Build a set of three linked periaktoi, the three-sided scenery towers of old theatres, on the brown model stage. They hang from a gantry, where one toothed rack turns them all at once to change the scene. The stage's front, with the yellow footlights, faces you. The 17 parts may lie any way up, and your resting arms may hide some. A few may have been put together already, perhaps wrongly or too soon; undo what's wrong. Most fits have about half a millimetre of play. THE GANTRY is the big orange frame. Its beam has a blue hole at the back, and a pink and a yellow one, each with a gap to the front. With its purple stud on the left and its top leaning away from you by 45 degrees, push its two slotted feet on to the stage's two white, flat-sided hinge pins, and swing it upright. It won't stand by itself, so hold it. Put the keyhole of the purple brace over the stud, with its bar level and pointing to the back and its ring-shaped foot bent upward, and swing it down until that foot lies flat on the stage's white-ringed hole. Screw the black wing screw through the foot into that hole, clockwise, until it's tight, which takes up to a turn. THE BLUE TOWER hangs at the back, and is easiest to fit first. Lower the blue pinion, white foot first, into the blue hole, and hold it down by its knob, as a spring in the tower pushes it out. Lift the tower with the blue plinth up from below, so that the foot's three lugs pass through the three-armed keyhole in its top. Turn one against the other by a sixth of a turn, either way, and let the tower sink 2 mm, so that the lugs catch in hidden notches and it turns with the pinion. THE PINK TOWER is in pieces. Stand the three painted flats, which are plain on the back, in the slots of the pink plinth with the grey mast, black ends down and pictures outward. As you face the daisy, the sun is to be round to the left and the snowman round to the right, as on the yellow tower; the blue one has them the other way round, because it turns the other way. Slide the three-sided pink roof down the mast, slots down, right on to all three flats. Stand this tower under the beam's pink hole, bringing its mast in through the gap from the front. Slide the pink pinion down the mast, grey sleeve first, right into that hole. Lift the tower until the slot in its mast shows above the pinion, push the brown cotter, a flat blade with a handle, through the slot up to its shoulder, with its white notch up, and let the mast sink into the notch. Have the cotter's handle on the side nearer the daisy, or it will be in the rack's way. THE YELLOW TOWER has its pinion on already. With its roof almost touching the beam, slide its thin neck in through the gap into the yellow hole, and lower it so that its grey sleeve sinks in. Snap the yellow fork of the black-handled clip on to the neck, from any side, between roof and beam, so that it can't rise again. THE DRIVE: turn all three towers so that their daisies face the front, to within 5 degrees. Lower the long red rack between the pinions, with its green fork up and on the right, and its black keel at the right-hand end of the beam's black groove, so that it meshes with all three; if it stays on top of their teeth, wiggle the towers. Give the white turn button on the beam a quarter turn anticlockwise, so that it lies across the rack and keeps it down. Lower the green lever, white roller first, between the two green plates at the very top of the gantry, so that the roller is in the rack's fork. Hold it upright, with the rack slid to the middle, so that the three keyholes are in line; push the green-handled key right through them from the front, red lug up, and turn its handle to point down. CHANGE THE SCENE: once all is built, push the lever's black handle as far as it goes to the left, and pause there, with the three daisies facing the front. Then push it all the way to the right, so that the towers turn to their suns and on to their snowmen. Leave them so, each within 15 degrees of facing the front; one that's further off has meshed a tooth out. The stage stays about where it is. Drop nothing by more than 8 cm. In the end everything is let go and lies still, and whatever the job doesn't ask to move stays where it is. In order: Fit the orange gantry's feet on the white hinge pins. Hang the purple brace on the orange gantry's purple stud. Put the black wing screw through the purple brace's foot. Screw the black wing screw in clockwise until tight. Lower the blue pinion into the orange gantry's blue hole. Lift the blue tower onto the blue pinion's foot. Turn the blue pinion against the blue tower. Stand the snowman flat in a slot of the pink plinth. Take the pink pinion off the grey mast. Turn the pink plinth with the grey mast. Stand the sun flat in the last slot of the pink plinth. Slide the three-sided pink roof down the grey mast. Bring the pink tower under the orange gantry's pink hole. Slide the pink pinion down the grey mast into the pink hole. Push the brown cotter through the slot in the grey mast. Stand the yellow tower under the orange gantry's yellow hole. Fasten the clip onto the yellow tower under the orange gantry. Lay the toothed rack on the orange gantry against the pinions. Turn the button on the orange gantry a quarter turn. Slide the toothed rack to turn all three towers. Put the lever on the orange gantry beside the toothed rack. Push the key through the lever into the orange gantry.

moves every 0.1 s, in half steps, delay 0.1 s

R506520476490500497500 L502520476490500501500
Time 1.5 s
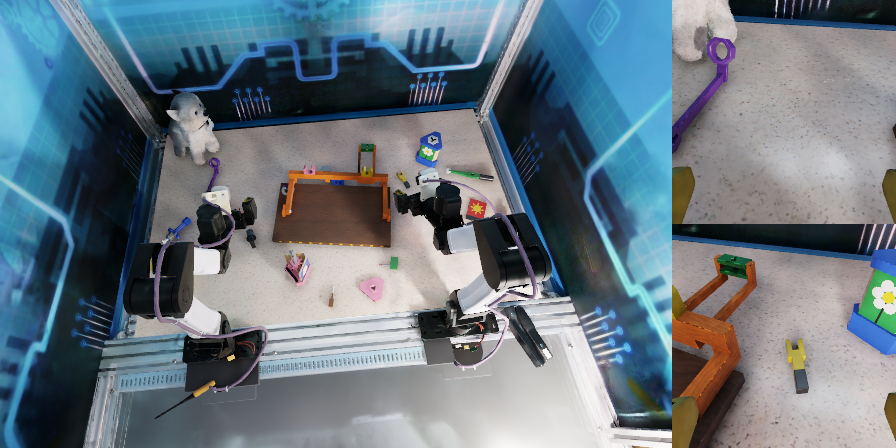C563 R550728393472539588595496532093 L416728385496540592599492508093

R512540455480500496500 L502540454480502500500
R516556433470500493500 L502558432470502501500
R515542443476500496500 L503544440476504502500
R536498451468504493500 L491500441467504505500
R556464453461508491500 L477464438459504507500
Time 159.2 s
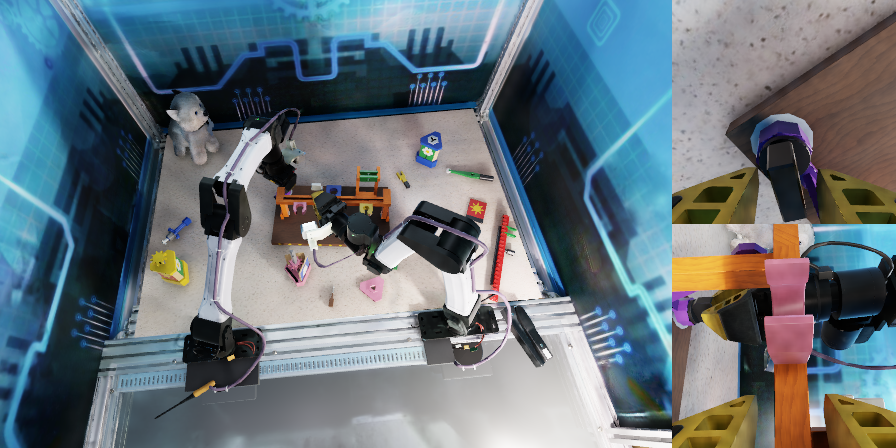C563 R478712375434502575500400503031 L453736402507600499581494442027

L468466501501502510500
L450486496497502516500
L421502483490500521500
L401502482490498525500
L413502483490496521500
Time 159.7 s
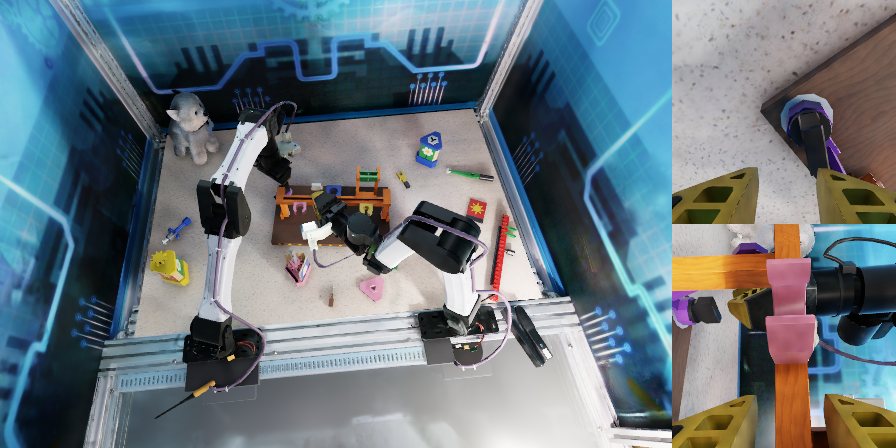C563 R478712375434502575500400503031 L447731404500600501581501441027

L412500476488496521517
L412492476490498521517
L406492472488498523509
L398486467488498523500
L394478467488498523500
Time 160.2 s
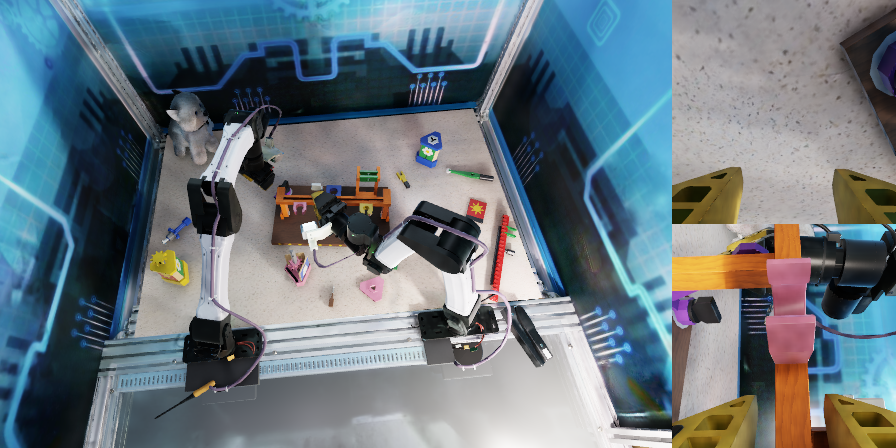C563 R478712375434502575500400503031 L431734402488599495582507443043

L397474463488498523500
L399466463490498523500
L399464457488498523500
L401458455488498523500
L401452455490498523500
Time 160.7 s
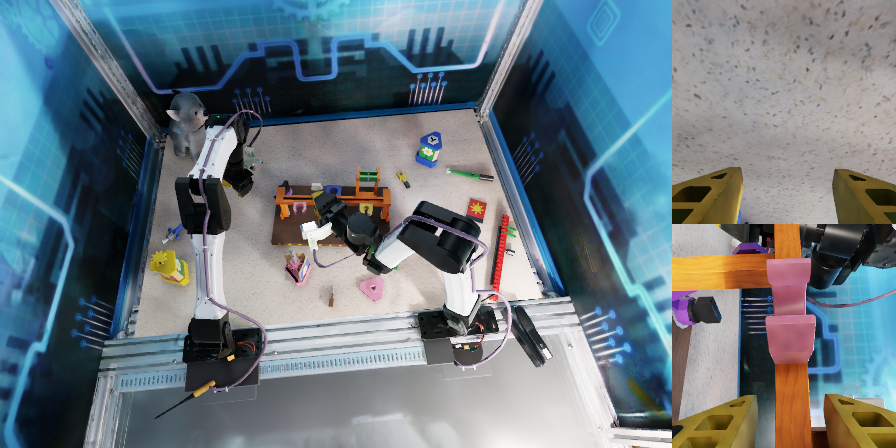C563 R478712375434502575500400503031 L412738398476596486582512443043

L402450452490500523500
L404448452490500521500
L404450454490500521500
L405452456492498521500
L413456457492498519500
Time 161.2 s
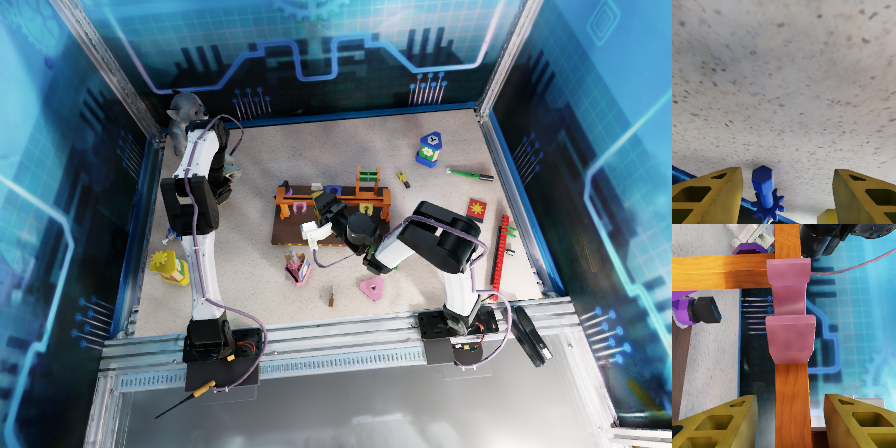C563 R478712375434502575500400503031 L395738391466591477581516443043

L427464458495496516500
L443466463497496512500
L456468470499496510500
L464468479503498508500
L471466486505498508500
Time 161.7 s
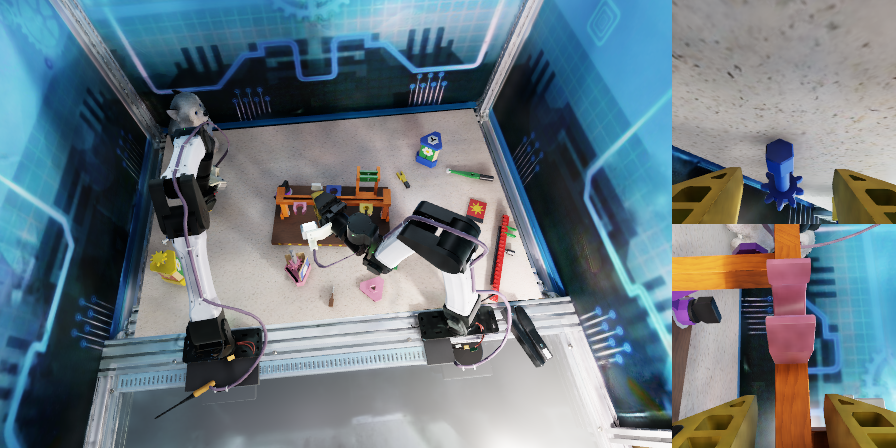C563 R478712375434502575500400503031 L384740383462587467582515444043

L477468488505498506500
L481468492505498506500
L483472491505498506500
L483474489505498506500
L485478487503498506500
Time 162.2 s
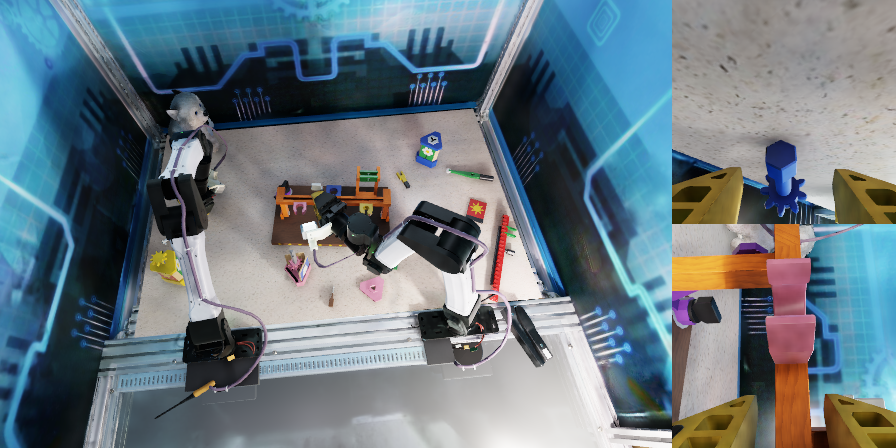C563 R478712375434502575500400503031 L383742381462586466582514444043

L485472491505498506500
L484466497508498505500
L484464497508498505500
L486462497508498505500
L486462497508500505500
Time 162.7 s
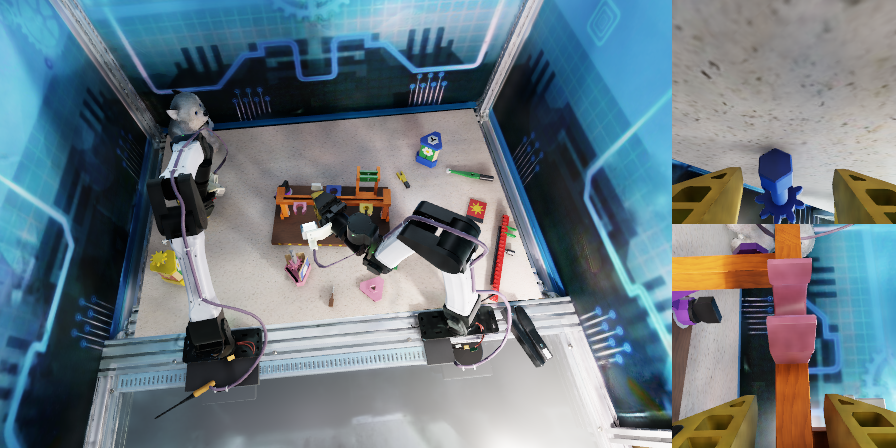C563 R478712375434502575500400503031 L382744380462585465582514444043

L488462497508500505500
L488464497506500504500
L490474499506500504500
L496490498
hold
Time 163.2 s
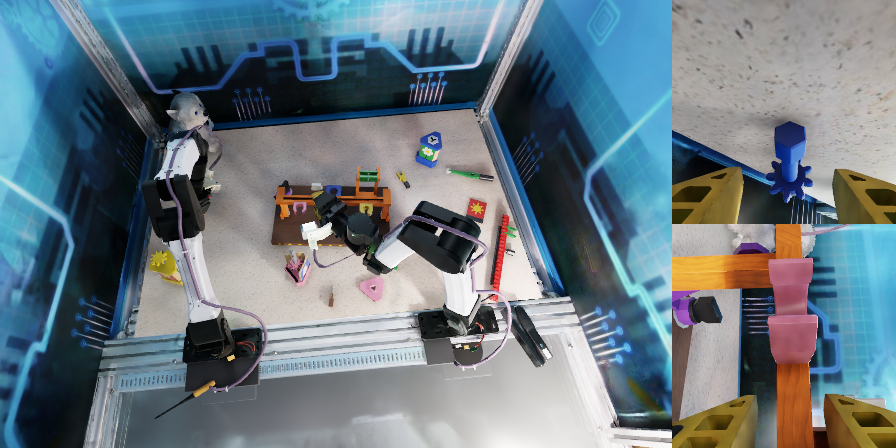C563 R478712375434502575500400503031 L380739380460586468582517445043

L500504498
L502504500
hold
L502504500
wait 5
L495514508506500501500
L489526513512500503500
L486532505510500503500
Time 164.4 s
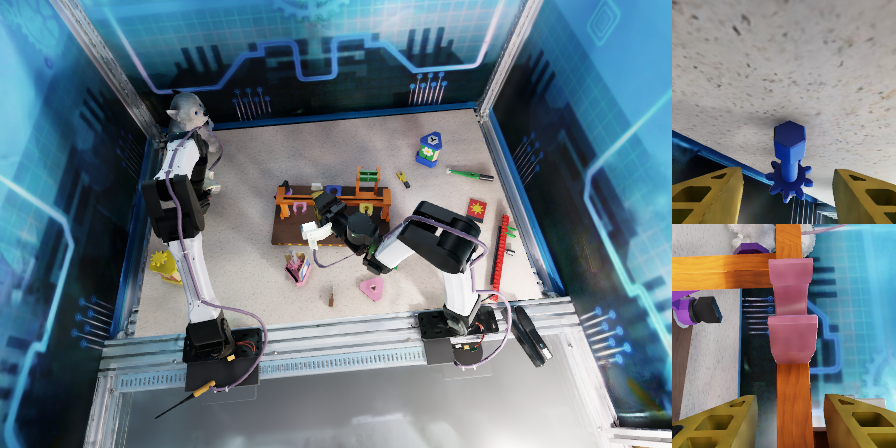C563 R478712375434502575500400503031 L380740380460586468581518445043

L484524503510500503500
L484510503508500503500
L484500503508498501500
L486496501506498501500
L488496497
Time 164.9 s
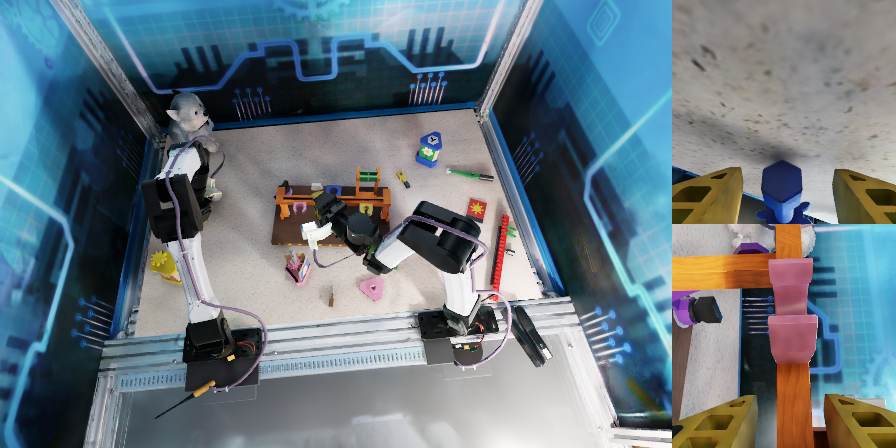C563 R478712375434502575500400503031 L379747378460586468581518445043

L490496495
L492496495
L490500495502498500500
L490500497
L492500499
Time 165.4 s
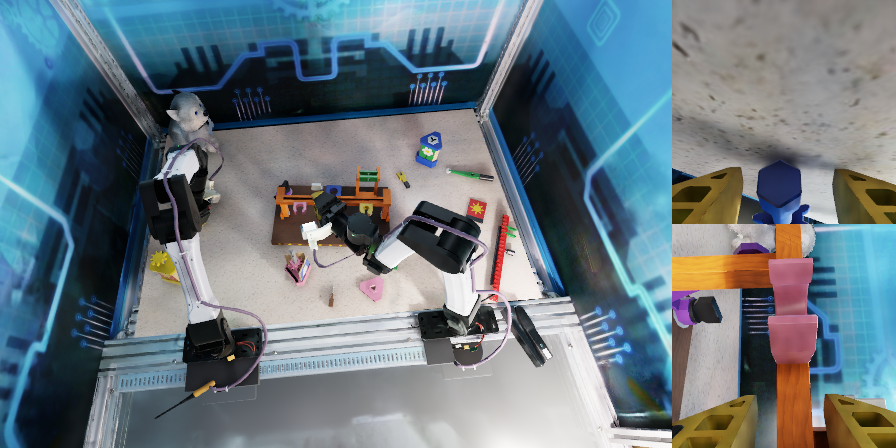C563 R478712375434502575500400503031 L378748377459586468581518445043

L494500499
L494500499
L494500499
L494500499
L496500500
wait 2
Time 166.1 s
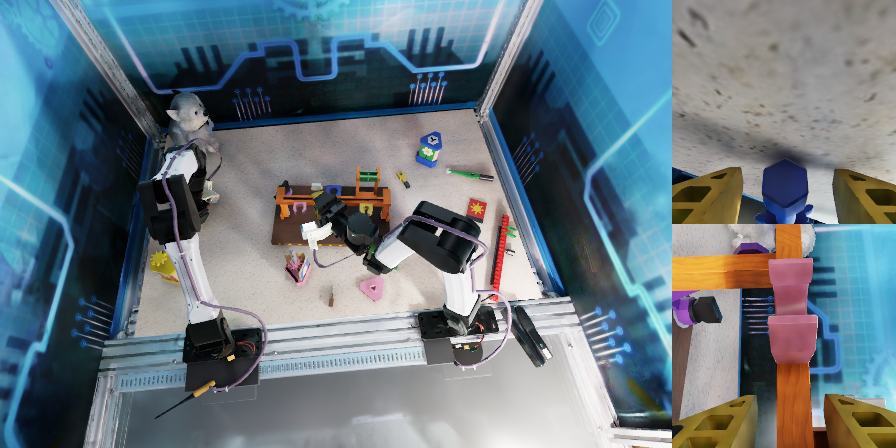C563 R478712375434502575500400503031 L377748377460586468582518445043

hold
hold
L500500500502500500460
L500500500502500500460
L500498502500500500479
L502498502500500498481
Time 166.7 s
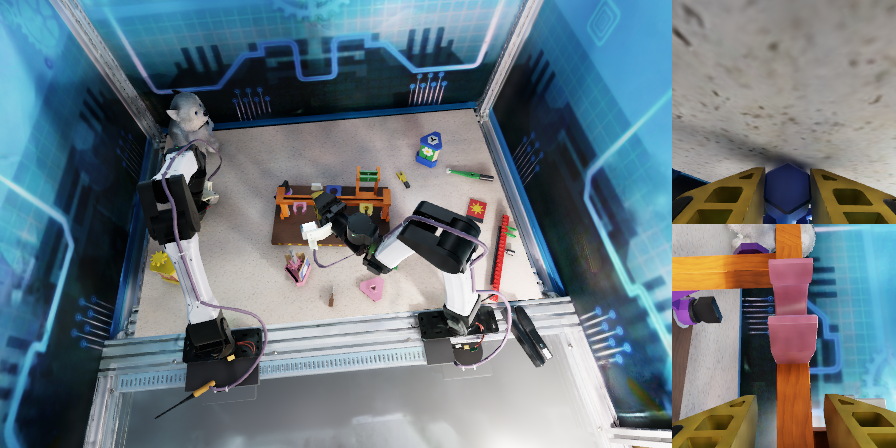C563 R478712375434502575500400503031 L377748376459586469582519446019

L502496502500500498481
L502496502500500500481
L506480495496500498490
L513464487492500495490
L512448495494500497490
L512436503498502498490
L511436507502502498490
L514438505502502498490
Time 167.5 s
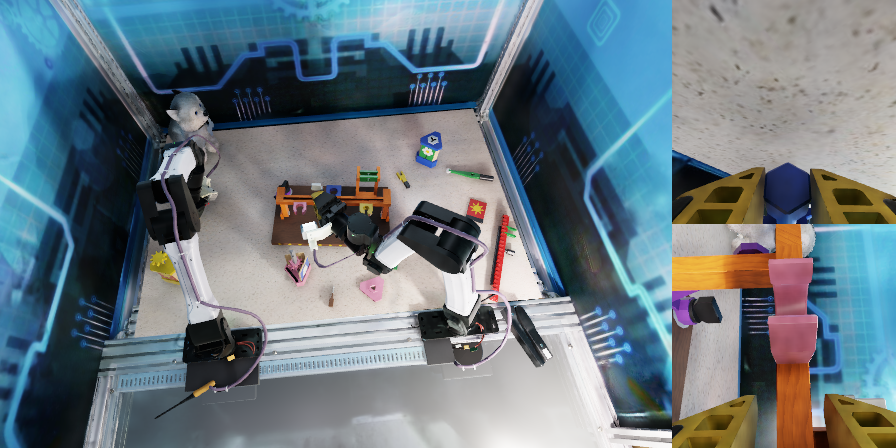C563 R478712375434502575500400503031 L377744377459586469582519446019

L514454499
L514468497
L515480493
L514482495
L514484497
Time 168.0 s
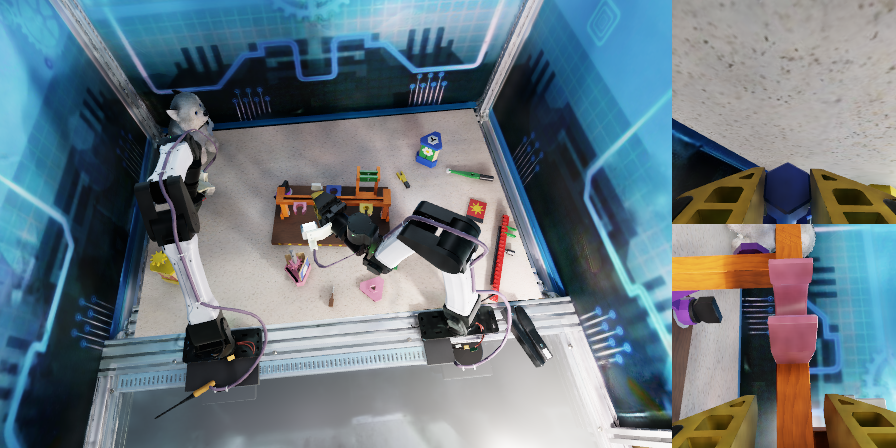C563 R478712375434502575500400503031 L377739378459586470582520446019

L514484497
L510486497
L508490497
L506492499
L504494500
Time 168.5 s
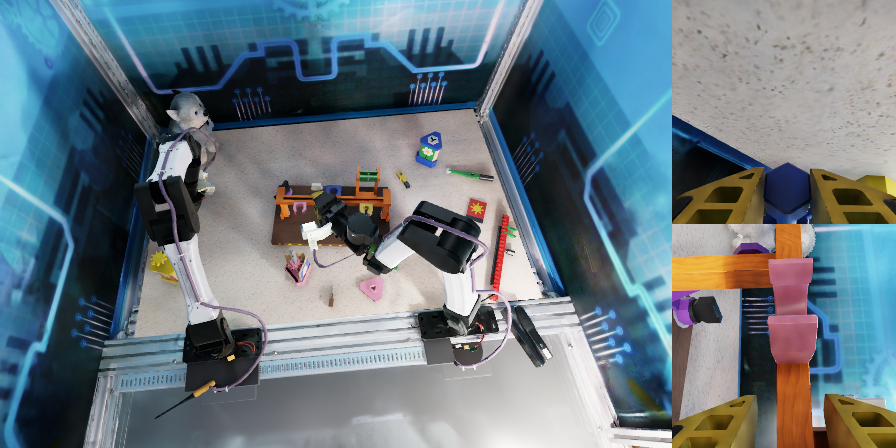C563 R478712375434502575500400503031 L377737377460586469582518446019

L504498502
hold
hold
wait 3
R511496485 L504494518511494509490
R523490470502500504500 L509486537523490518490
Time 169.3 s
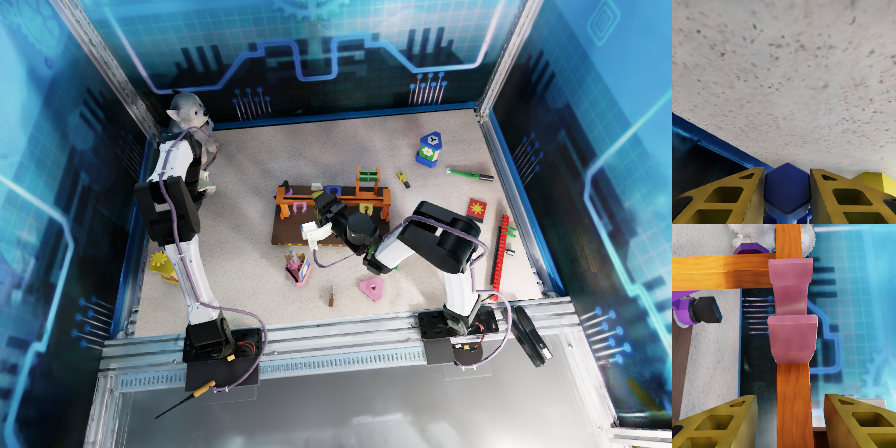C563 R478712375434502575500400503031 L378737377460586469582518445019

R529506462498500498500 L525474554534492525490
R529518464494502496500 L536462569542494528490
R518516473494502496500 L529464563538496525490
R520518476486506497500 L529464561538494523490
R526528474478508494500 L531464561540494523490
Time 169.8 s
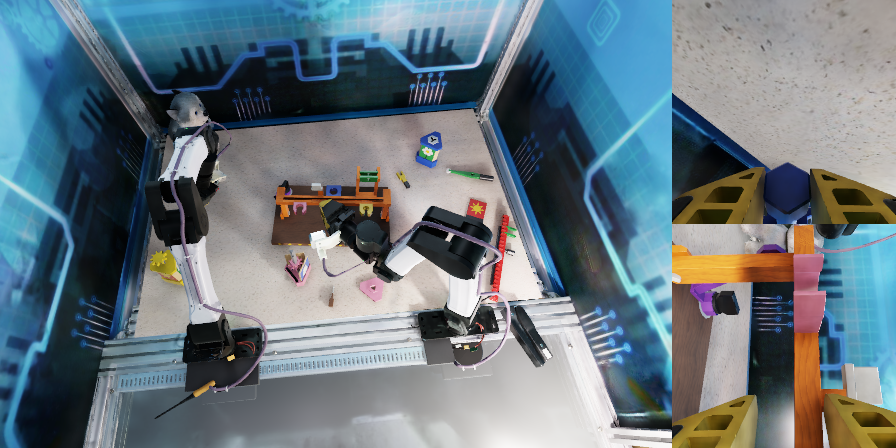C563 R483714369433506574496400505031 L387732385453586481580532449019

R529536470473508492500 L531464561542494524490
R521532470466508495500 L541456564546496522490
R511526471462510499500 L545452564548494520490
R504524472462510499500 L541454560547494518490
R498524474462510499500 L545456558547492516490
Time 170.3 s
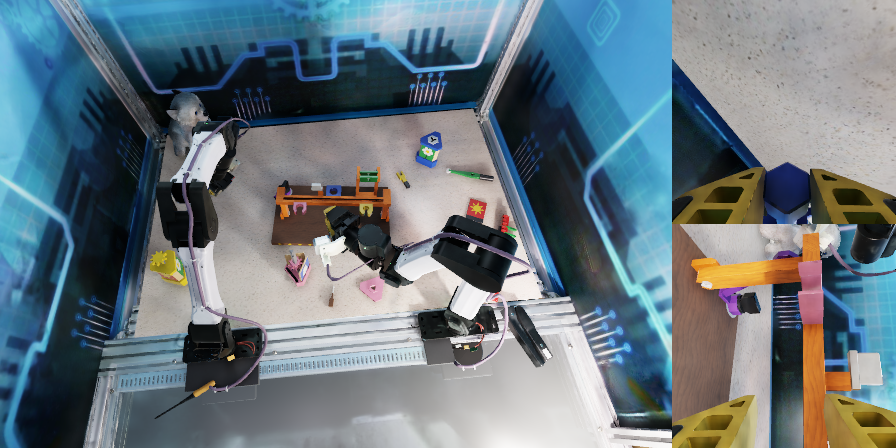C563 R486714363434517573496402520031 L398725393446584499576548457019

R494522479460512499500 L547452558549492512490
R487512483462514501500 L547450556549492512490
R485500483462516503500 L551442557553494509490
R488498481462516503500 L555438557556494507490
R492502481464516501500 L554438553556492507490
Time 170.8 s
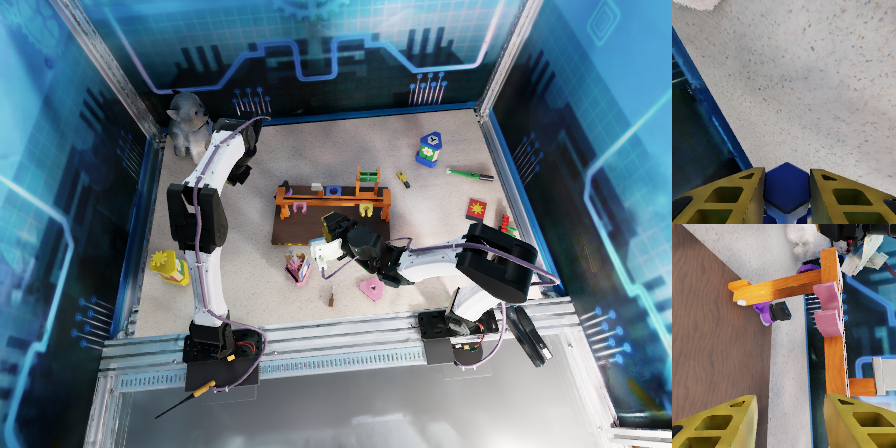C563 R485715357436532570498409540031 L411718398444581515575558467019

R496502476462514497500 L556440549554492505490
R498500472462512495500 L558442547554492503490
R501496470464512493500 L556444545552492500490
R508492475464510493500 L561438541554490497490
R516494479463508489500 L563434539557490495490
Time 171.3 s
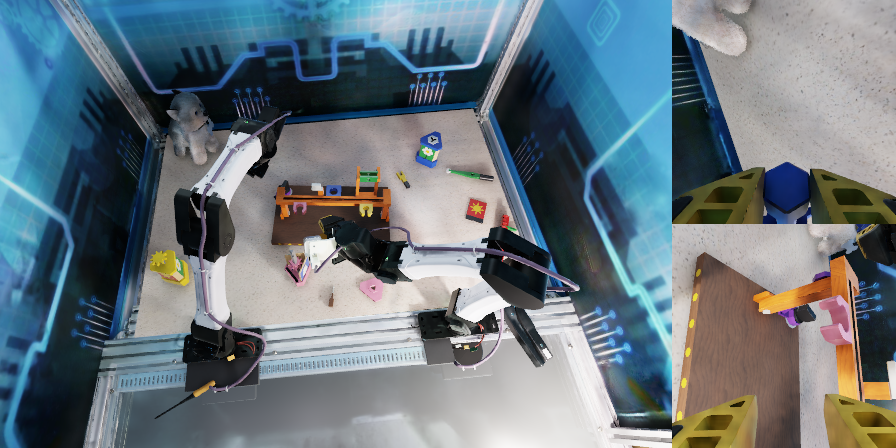C563 R483713352439547564500419559031 L426709402445576533575563479019

R520492482465506489500 L561434537555490493490
R527490486463504489500 L563430535557492489490
R537492491461504489500 L564428531557490487490
R542494498461504489500 L562428529555490487490
R548492498461502489500 L564430526556490485490
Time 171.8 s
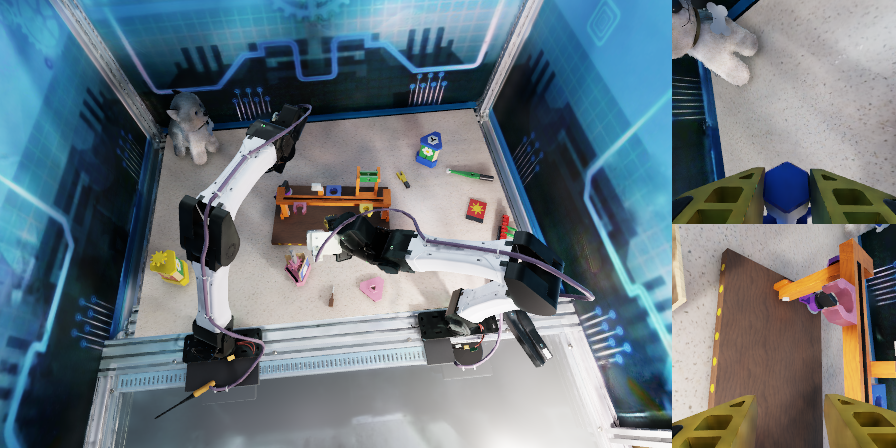C563 R488710350444561556498432573031 L440700403449571549578562492019

R554492497459500488500 L566432522556490483490
R555492495461498491500 L562432521554490480490
R558488497460500495500 L563430515554490478490
R562486497460500499500 L563430511552490476490
R558484499462498499500 L559436511550490476490
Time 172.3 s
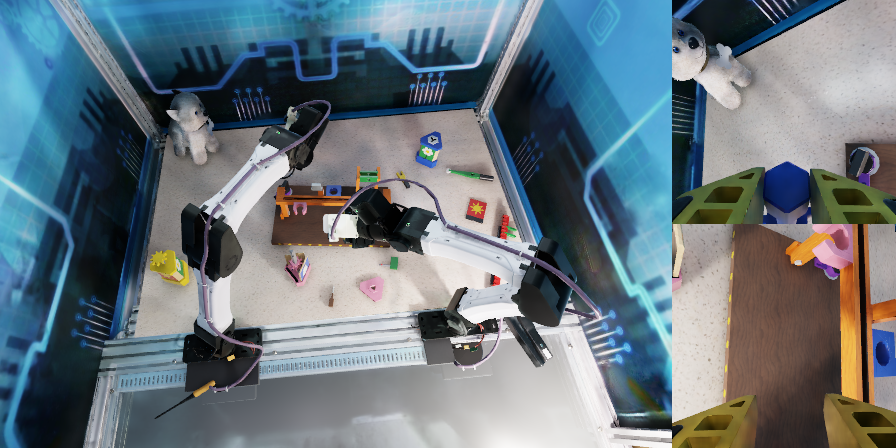C563 R499707353449574544499448586031 L454690402457564564584554504019

R558478497466498503500 L560436507548490474490
R555476493467494505500 L562436503549490470490
R549478490471494508500 L556440503547490472490
R544474482469490511500 L558438497547492468490
R538474473469488515500 L559438493547492466490
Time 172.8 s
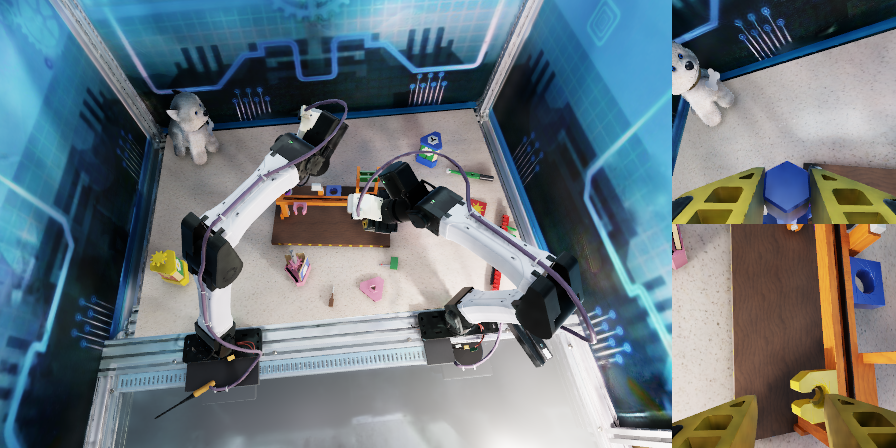C563 R513704357449579534507465593031 L468680398466556575591540511019

R533474471470488518500 L553444494543490468490
R540460475472492526500 L561436487545490462490
R550444482471498534500 L566432482546490454490
R555430491474506544500 L578424475549494448490
R549422490480508548500 L585416471549496444490
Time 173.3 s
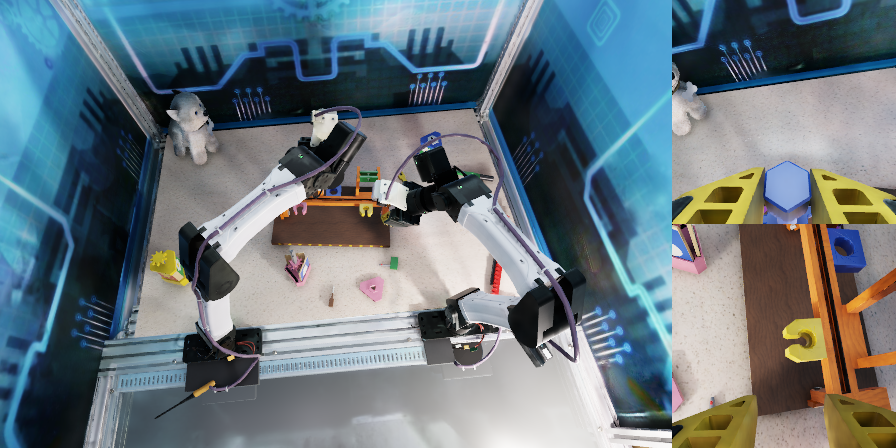C563 R525698358439575525516480597031 L481671391477548585597521514019

R537422493486508551500 L568460476544496450490
R528418504494510552500 L550506480536496455490
R510436503496504542500 L527522494527494466490
R506444519501506534500 L511532509520492478490
R507448537506510529500 L501536512517490483490
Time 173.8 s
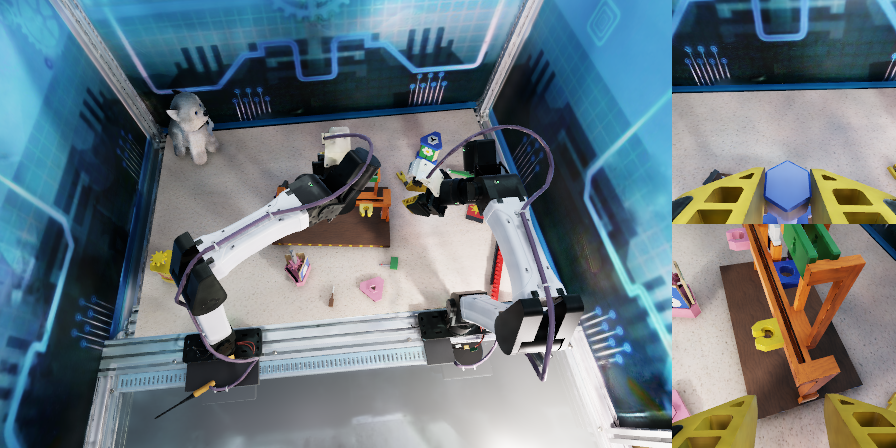C563 R535687361426560532532490594031 L492672382489540591599502511019

R519446560510518527500 L491552507513490491490
R512454549508514521500 L493534509513490491490
R486486525502506520500 L497518510515492489490
R464512503496500518500 L499506512515492487490
R455532490492498517500 L499508512515492489490
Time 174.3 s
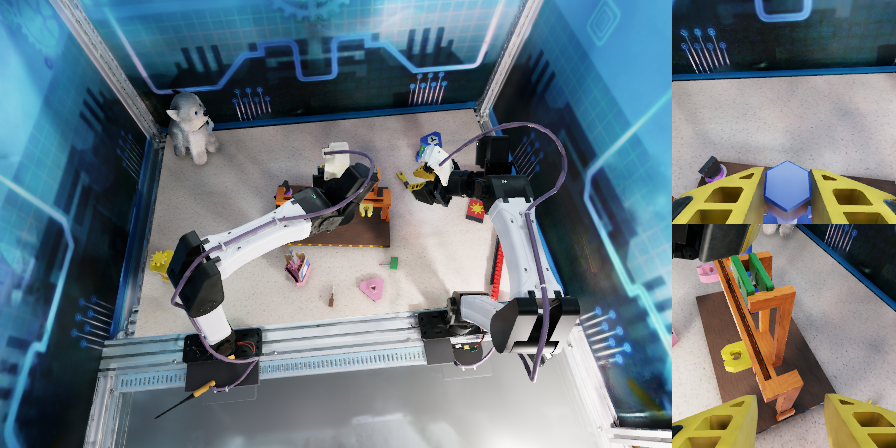C563 R538683367424550542543489590031 L490683381488541590599504511019

R455530488493498515500 L499506512515492489490
R468518497495500514500 L499502512515492489490
R474512502497500510500 L499496512515492489490
R476510504497500506500 L499492512513492489490
R476512500 L499492512513492491490
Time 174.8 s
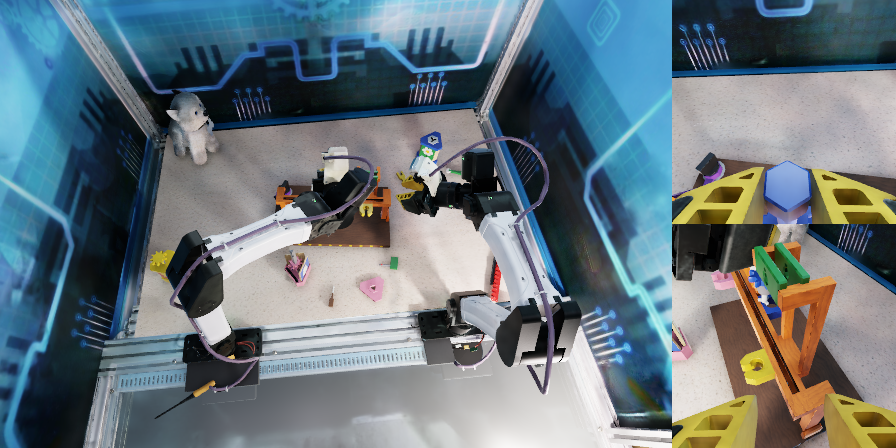C563 R532689364420546539542495591031 L490686381488541591599504511019

R480512500498498504500 L499492510513492491490
R484514503 L499492510513492491490
R484514503 L499492512513492491490
R482514500496498502500 L501492510513492491490
R486510503 L503492508511494491490
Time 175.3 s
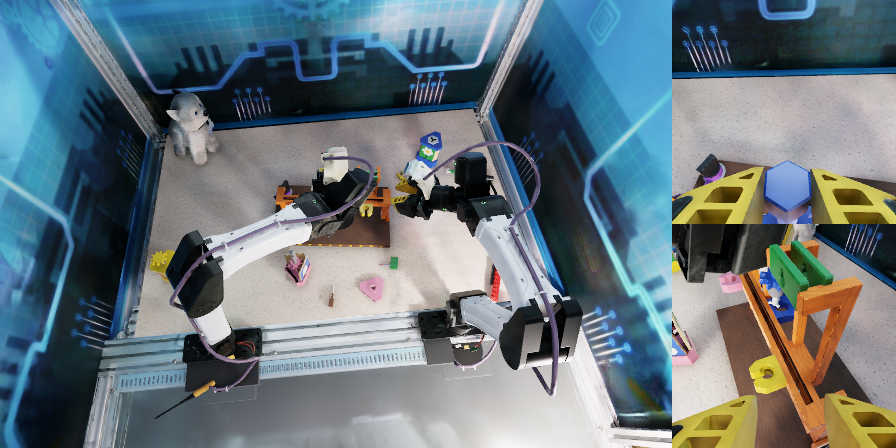C563 R528691363419545538541497591031 L489686381487539591599503513020

R492506505 L503492508507496493490
R494508505 L505494506504498494490
R496508504 L504498504
R496510504 L504502502
R496510504 L504504502
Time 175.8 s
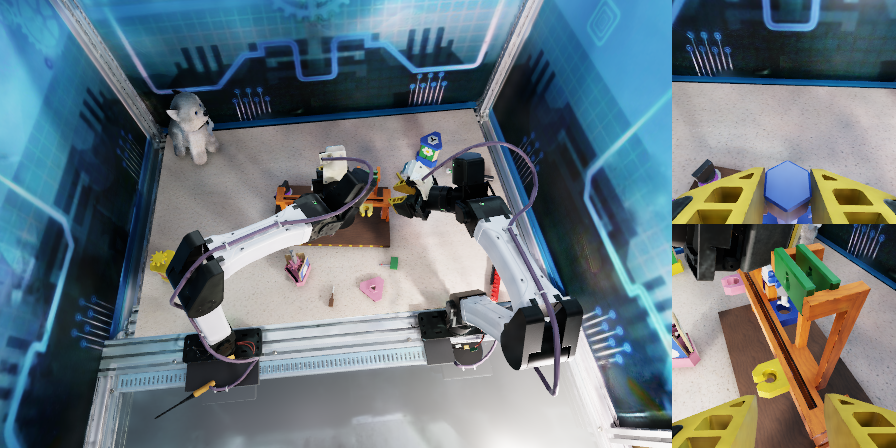C563 R527691363418544537540497591031 L489685382486536592599499515020

R496510504 L502506500
R498508504 L502506500
R500508504 L502506500
R500508504 L502506500
R500504502 L502506500
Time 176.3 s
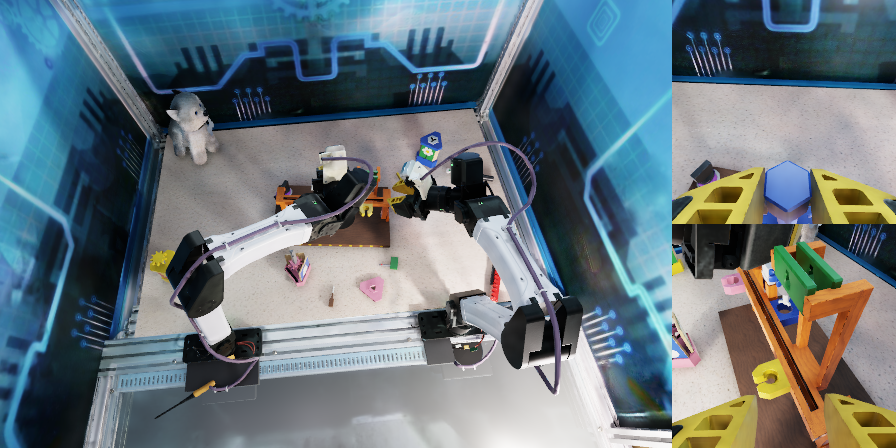C563 R527691363418544537540498591031 L489684382486535593599498515020

L502506500
L502504500
L502504500
L504508500498502502490
L506510499496504504490
L504510498
L504508498
L504508498
L504508498
L504508498
L504508498
L504508498
L504508498
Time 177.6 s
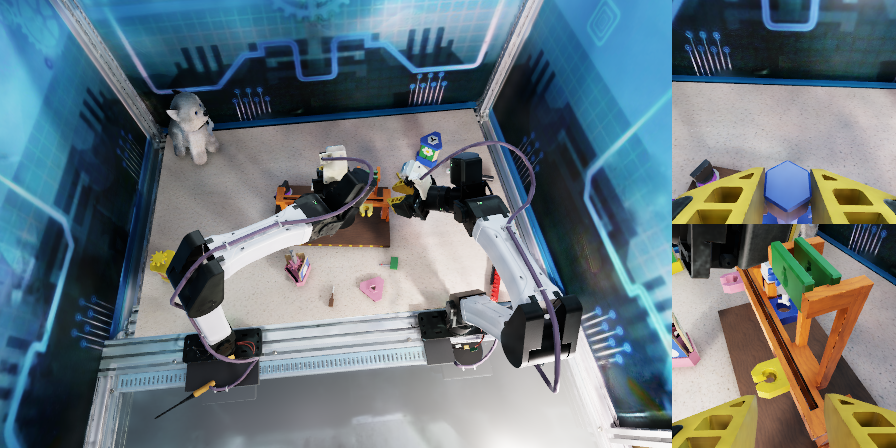C563 R527692364419545537540498591031 L490685382487536592599498515020

L502504498
hold
hold
hold
hold
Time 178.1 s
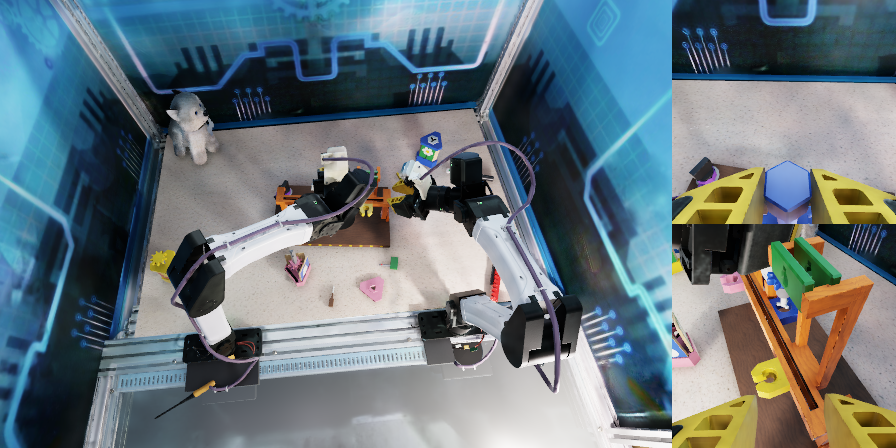C563 R527692364419545537540498591031 L490686382487537592599500514020

hold
L500500502
L500502502
L500504502
L500504502
L502506502
L500508502
L502508502
L502510502
L500514502
L500518500
L500516500
L500512502
L500512500
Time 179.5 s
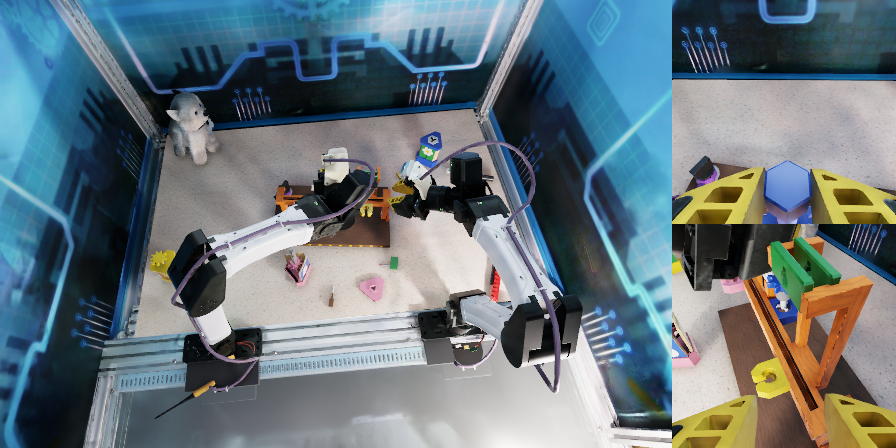C563 R527692364419545537540498591031 L490687382487537592599501514020

L500510500
L500510500
L500510500
L500508502
L500504502
hold
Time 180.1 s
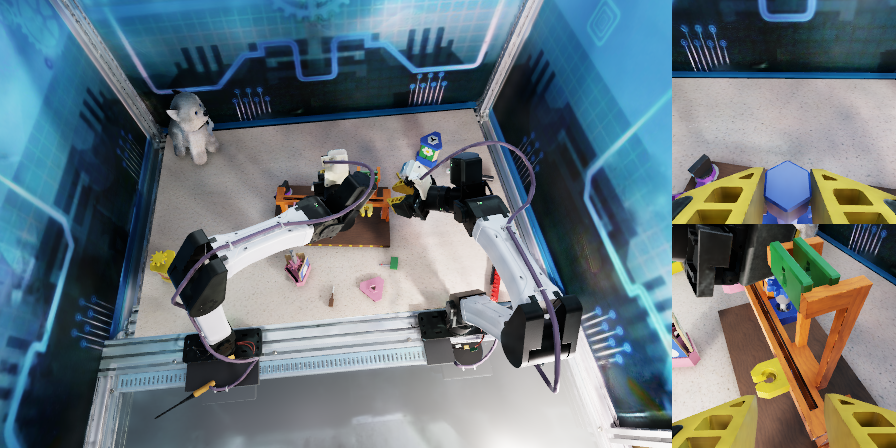C563 R527692364419545537540498591031 L490688382487537592599500514020

hold
hold
hold
hold
hold
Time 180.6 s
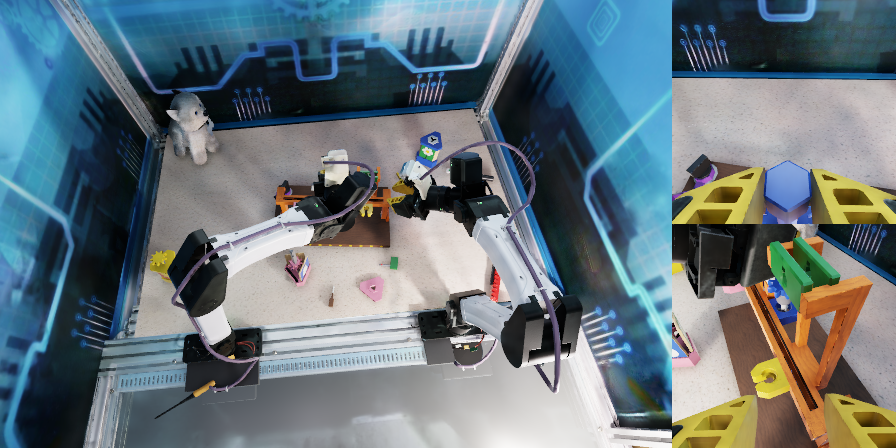C563 R527692364419545537540498591031 L490688382487537592599500514020

L500502500
L502506502502500498490
L502512502
L502514502
L502514502
L502512500
L500512500
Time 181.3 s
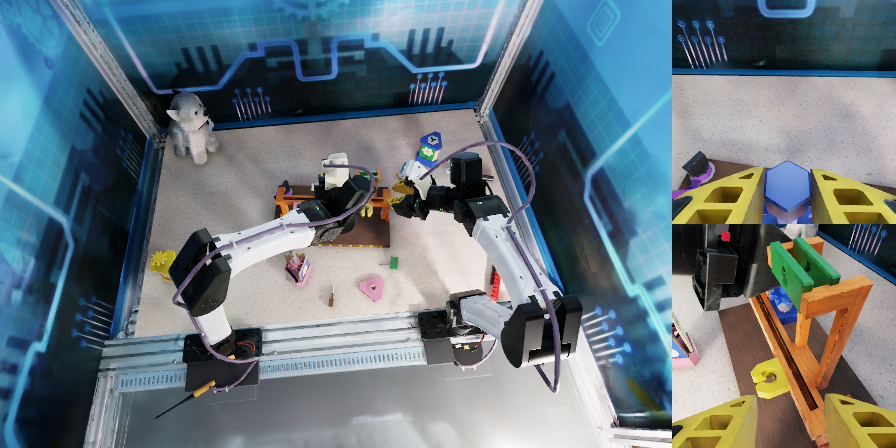C563 R527692364419545537540498591031 L490691382487537592599500514020

L500516500498500500490
L502512500
L502512500
L500514498
L500512498
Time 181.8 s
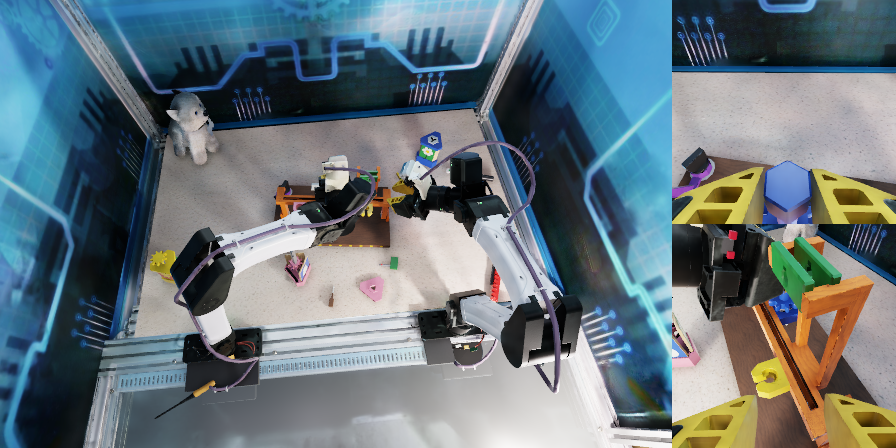C563 R527692364419545537540498591031 L490694382487537592599501514020

L500508500
hold
L500504500
hold
hold
L500504500
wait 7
L500504500498500502514
L500504498498500502513
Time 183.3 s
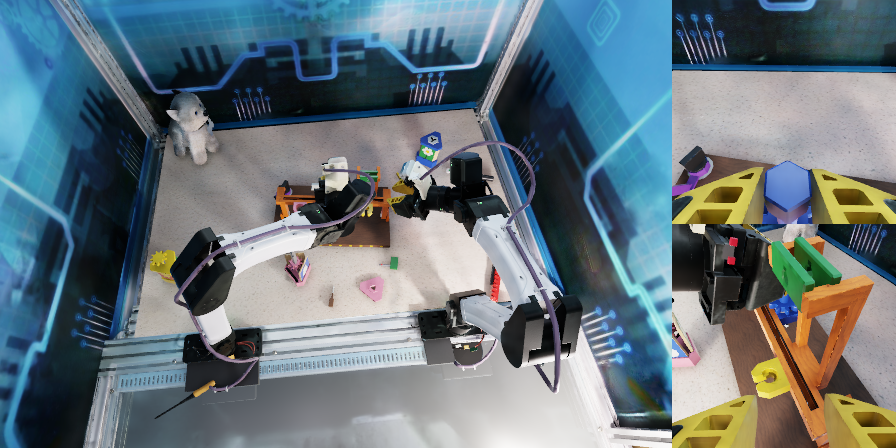C563 R527692364419545537540498591031 L490695382487537592599500514020

L500502500498500502511
L498498498
L496494498
L496494498
L496494498
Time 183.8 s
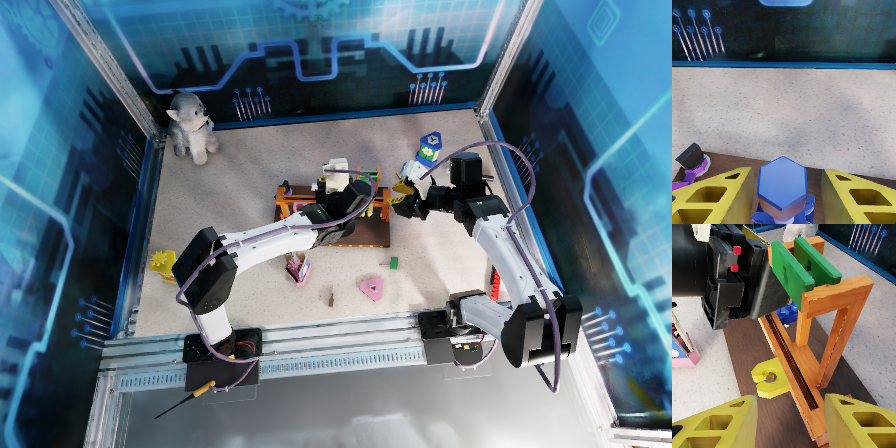C563 R527692364419545537540498591031 L491696382488538592599500514031

L498492500
L498490500
L500490500
L500488500
L500488502
